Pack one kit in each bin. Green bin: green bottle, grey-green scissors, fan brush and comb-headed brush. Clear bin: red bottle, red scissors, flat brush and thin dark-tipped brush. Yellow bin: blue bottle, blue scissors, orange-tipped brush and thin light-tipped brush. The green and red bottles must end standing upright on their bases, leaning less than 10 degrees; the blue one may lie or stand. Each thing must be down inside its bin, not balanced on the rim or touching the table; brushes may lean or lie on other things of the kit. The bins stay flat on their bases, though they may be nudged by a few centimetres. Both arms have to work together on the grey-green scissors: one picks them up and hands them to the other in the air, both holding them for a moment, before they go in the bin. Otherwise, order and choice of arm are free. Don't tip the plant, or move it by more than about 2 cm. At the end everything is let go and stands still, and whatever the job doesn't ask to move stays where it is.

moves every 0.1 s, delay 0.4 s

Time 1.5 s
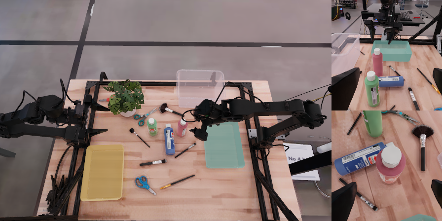C565 R530716336444581517528500596080 L444681326596527502501502400080

R491511502
R488517503
R486521504
R485522505
R484521505
R484521504
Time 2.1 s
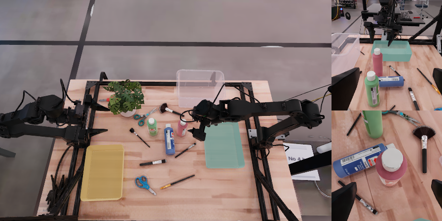C565 R527720337444581517528500596080 L444681326596527502501502400080

R488517503
R491513502
R495507501500500500460
R499503501500500500460
R500500500500500500460
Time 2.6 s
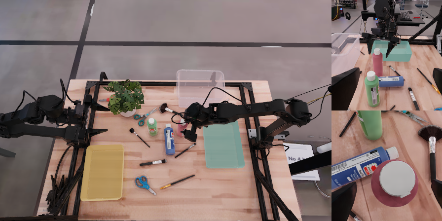C565 R520730339444581517528500596080 L444681326596527502501502400080

R500501500500500500460
R500500500500500500460
R500500500500500500460
R500500500500500500460
hold
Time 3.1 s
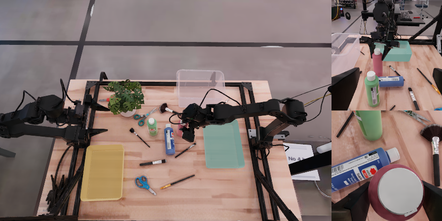C565 R519732339444581516528500596048 L444681326596527502501502400080

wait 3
R499488500 L508508500506502505500
R499476500 L517516500511503510500
R500455501500501501490 L531527500521508518500
R502441501500502501490 L540535500527513524500
R509437510498510499490 L546541501530517528500
R514440519496517497490 L547542500528520529500
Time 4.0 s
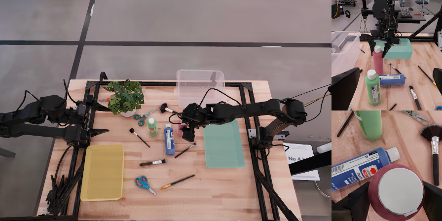C565 R519728339445582516528500596047 L447684326594534501498509400080

R523451531493528495490 L547543500525523529500
R529460540492537494490 L547544501523525529500
R533474546493543494490 L547541501520527528500
R533481546495544495490 L546542500517529529500
R533489546497545496490 L546541500513530529500
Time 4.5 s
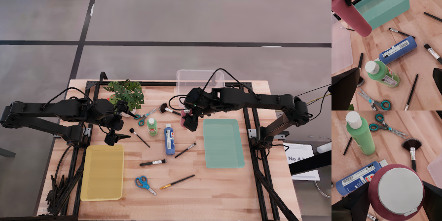C565 R523699346452584524548503588047 L471704326567574502457542420080

R533492546498545497490 L546540500510531529500
R533497546501545502490 L540535500506529525500
R533498546504544506490 L534530500504526522500
R532501547507544508490 L522519500502517514500
R533503546508544508490 L513512500501510508500
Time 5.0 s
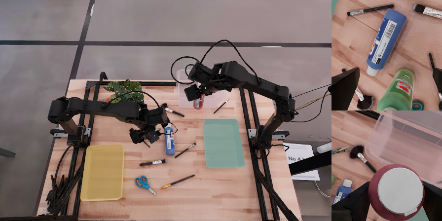C565 R539691369487590542596501528047 L496725326523597501409522466080

R533512546509543506490 L507504500500504503500
R533518546509543504490 L503501500
R523537532502529495490
R513551517495515488490
R504561505492504488490
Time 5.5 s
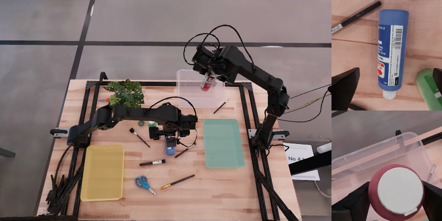C565 R556693393515584552588513454047 L506736326500600501400500492080

R501562502495502493490
R499552501499501497490
R500542501
R499526501
R500517501
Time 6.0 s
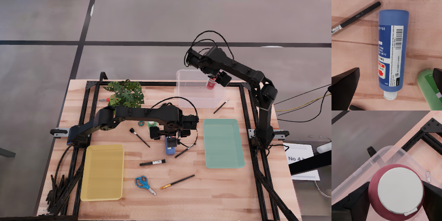C565 R562718401539582542573500432047 L506736326500600501400500493080

R500507501
R501502501
R501500500500500500517
R500500500500500500517
R500500500500500500515
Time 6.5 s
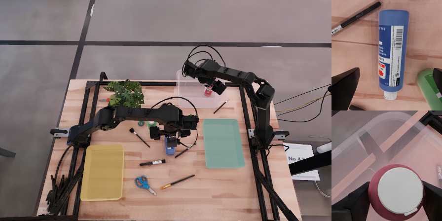C565 R562731401540581542573499431047 L506736326500600501400500493080

hold
hold
hold
hold
hold
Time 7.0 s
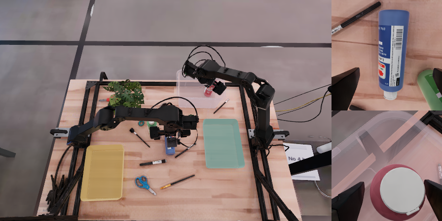C565 R562731402540581542573500431063 L506736326500600501400500493080

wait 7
R500490500 L500503500
R501480500 L500507500
R501459500501500502500 L500515500
R501444500502500503500 L501520500
R501452500502500503500 L501525500
R501470499502500502500 L501526500500501500500
R500488500 L501527500
R499496500 L501527501
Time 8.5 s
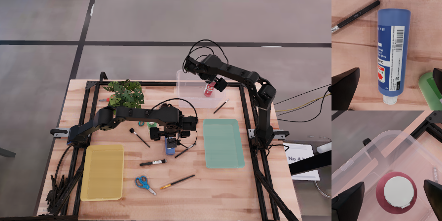C565 R562716402538581544572503431063 L506741326500600501400500493080

L501522501
L501516501
L500508500500501500460
L500503500500501500460
L500500500500500500460
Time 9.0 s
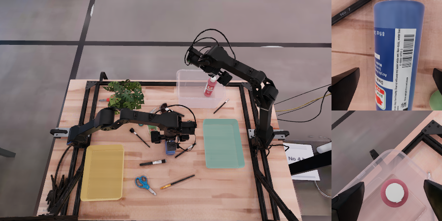C565 R562709402537581545573505431063 L506754326500600501400500494080

L500500500500500500460
L500500500500500500460
L500500500500500500460
hold
hold
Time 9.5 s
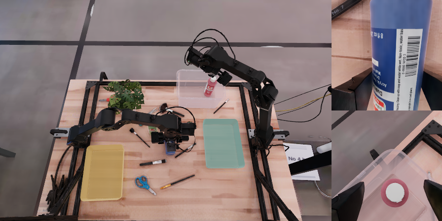C565 R562709402537581545573505431063 L506756326499600501400500495048

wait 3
L500488500
L500476500
L500454500
L499440500
R493500493498493501500 L499433500500500494490
R483502485496486501500 L499434500500500491490
R466504470494471501506 L493437497499492489490
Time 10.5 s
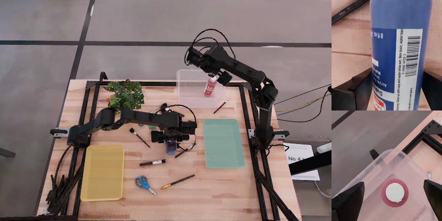C565 R562709402537581545573505431063 L507748326499600501400499495048

R454504459493461501506 L486440494498485489490
R448504454493456501508 L471462488495471497490
R449504454495456501505 L462482483492461503490
R449504454497456501507 L456499481492455508490
R448503453498456501505 L457504481494455509490
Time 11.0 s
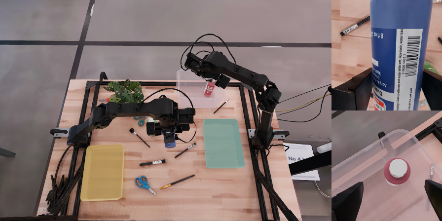C565 R550710391519586548592502461068 L504715325512599501402512485048

R448503453500456501500 L457509481496456510490
R448503452502456502500 L456512481497456511490
R447503451504456503500 L455515481500456512490
R447503451505456504500 L455516481502456513490
R448502451507458505500 L454518481504456510490
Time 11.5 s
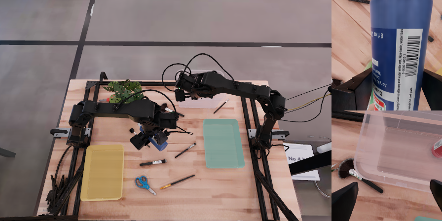C565 R524712367481589542594503535077 L483712317501600498437499422048

R449502452508459506500 L453520480504456507490
R462501465507471505500 L453521479506457505490
R476501478504482504500 L454522479507458505490
R490500491502492502500 L454523480508461505490
R496499497501497501500 L454524480509462505490
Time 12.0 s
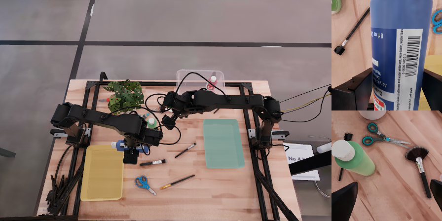C565 R498715342450584522544502590077 L458721307485599498509500400048

L454525480510465503490
L453528480511466503490
L455534481512470502490
L457539481512474501490
L474539488508484500490
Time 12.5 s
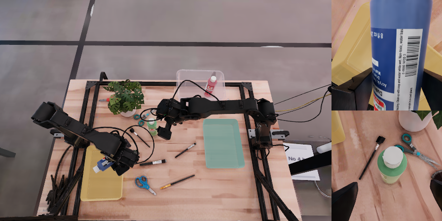C565 R492715337444581516527500596077 L434732297478598503569517430048

L489537495503493500490
L499528499
L499519500
L501508499
L501502500
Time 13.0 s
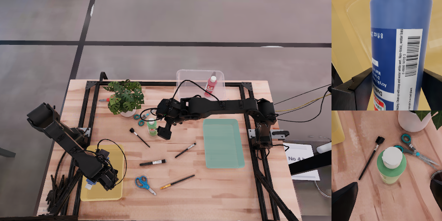C565 R492715337444581516527500596077 L417750289475596509589526462048

L500500500500500500518
L500500500500500500518
L500500500500501500516
hold
hold
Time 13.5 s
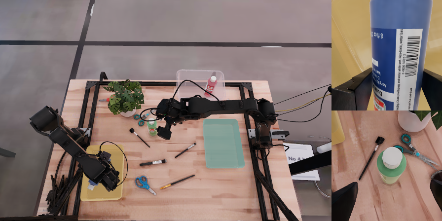C565 R492715337444581516527500596077 L417755289475596509588526461049

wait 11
R498503500 L500489500
R497505500 L500479500500499499500
R492512503 L500458500
R489518504 L499444501
R486521504 L500453501
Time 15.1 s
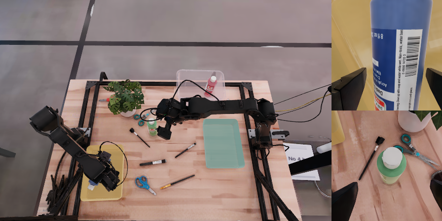C565 R492715337444581516527500596077 L417753289475596509588527461065

R485521505 L500469501
R485522505 L500487500
R484521505 L501495499
R488518503
R491513502
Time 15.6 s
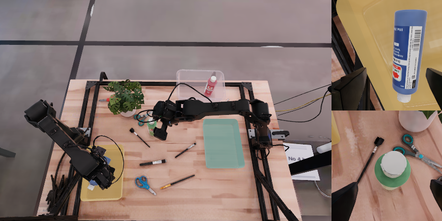C565 R487724338444581517528500596077 L417733289476597509589526462065

R495507501500500500460
R498503501500500500460
R500501500500500500460
R500500500500500500460
R500501500500500500460
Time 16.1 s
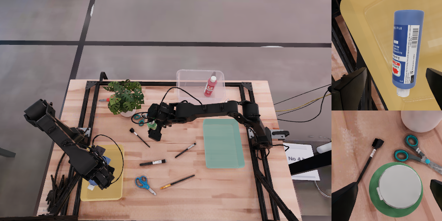C565 R482731340444581517528500596065 L417732289476597509589526462065

R500501500500500500460
hold
hold
hold
hold
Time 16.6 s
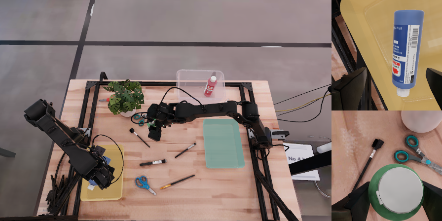C565 R481731340444581517528500596047 L417732289476597509589526462065

R500488500 L500489500
R500475500 L500477500501499501500
R515464493499504500490 L499460510492495492500
R530458487498507499490 L499449520483491483500
R545468480497511498490 L497459537480480477492
R552479477496512497490 L496473549481472476492
R556486475497512497490 L496489551486465479491
R556487474498511498490 L497496547491461481495
R557489474499510499490 L497500544496459484494
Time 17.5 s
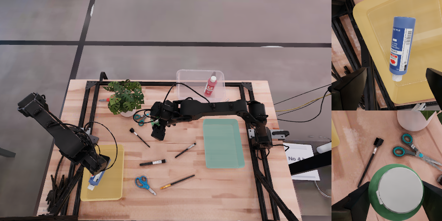C565 R492717336448583519536501593047 L416714297495599490596502472062

R557490474499509499490 L497501542498458486500
R557491475500507499490 L496503540499457492494
R557492475501505500490 L495503540498456497500
R557495475502502501490 L494505542494457504494
R557497474502500502490 L493507545490457508500
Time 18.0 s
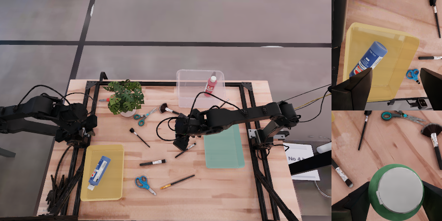C565 R520711322456586526552501585047 L414712319539591489585468541051

R556503474502496504490 L492508548482462511500
R555508474502493505490 L492509552477465512500
R539528481501493504490 L491513561480472506500
R524545488500495502490 L492516566485477501500
R510546495 L492523569495484497500
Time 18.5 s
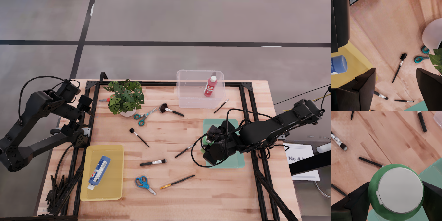C565 R549709309455584530554499584047 L413714339533594505535483592043

R503538497 L493527568503489495500
R499525500 L494538559505493495500
R499516500 L495547551505496496500
R499506500 L497541529503498498500
L498530513
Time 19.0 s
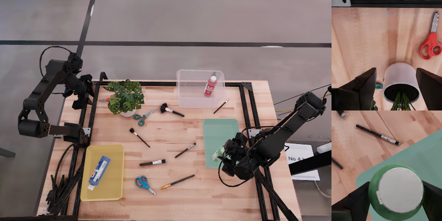C565 R561727304450582527547500588047 L409724372531595496500504600043

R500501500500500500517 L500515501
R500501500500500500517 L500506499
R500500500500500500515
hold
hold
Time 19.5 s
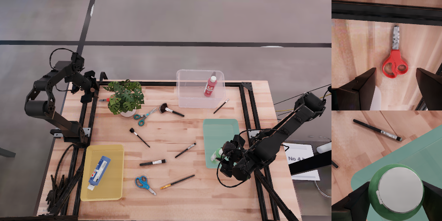C565 R561731304449581527547500588048 L408740385534594502496500600043

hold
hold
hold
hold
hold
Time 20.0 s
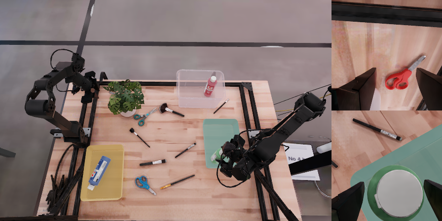C565 R561731304449582527547500588063 L408740385534594501496500600043

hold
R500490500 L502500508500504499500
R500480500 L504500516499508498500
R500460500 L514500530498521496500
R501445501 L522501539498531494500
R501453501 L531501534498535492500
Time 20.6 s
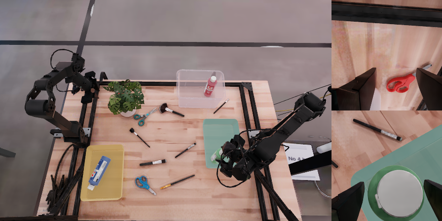C565 R561730303449582527547501588063 L408741386535594501497500600043

R501470502 L535501524498534492500
R500487500 L529501513498525494500
R500496500 L520501507499516496500
L509500502499507498500
L503500500
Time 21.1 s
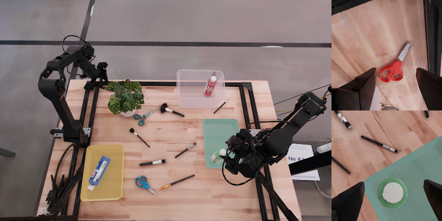C565 R561710304449581527548501588063 L419741402541589479544501590043

hold
hold
hold
hold
hold
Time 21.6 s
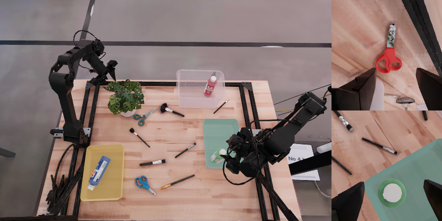C565 R561709304449582527547501588063 L423741404541587472557499582043

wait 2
L504511497
L507521494501500501500
L512533490
L514538488501499502500
L512531490
L507521494
L503509497500500500460
L501503499500500500460
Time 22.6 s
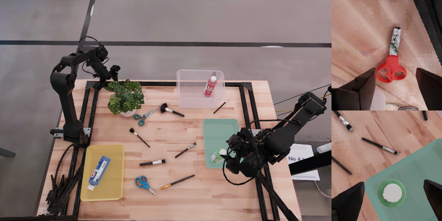C565 R561709304449582527547501588063 L428753400539588473557500582043

L500500500500500500470
L500500500500500500483
L500500500500500500483
L500500500500500500483
hold
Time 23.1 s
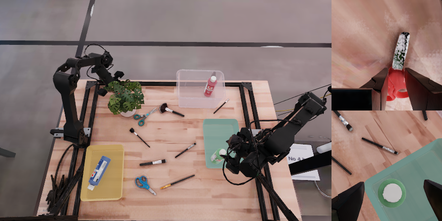C565 R561709304449582527547500588063 L429758398538588473557500582018

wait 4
L492496498501497500490
L485491496501495499490
L469479489505491498490
L458469482508488497490
L457461474515490496490
L462457469520494497490
L472455462524501499490
L478453459526506502490
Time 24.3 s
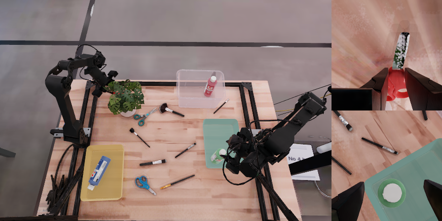C565 R561709304449582527547500588063 L419751393543589483547494588018

L490453455528516506490
L498453454530523509490
L509458457528530511490
L515463461526534511490
L520470467523537510490
